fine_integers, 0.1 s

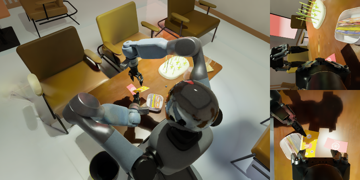R 502 -146 174, -15 -10 -98, 97 20 -17, 78. L 442 -112 149, 66 -64 -39, -41 14 -90, 1. Camera -105 327 1098, 49 -36 -79, -59 -81 1
50192,-14605,17403,-19366,-23873,2707,7795,44204,-11198,14858,-11222,20944,-14959,134

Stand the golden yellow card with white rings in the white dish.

51263,-14764,16528,-18116,-25299,2618,7818,43099,-12099,15239,-13303,20972,-15198,0
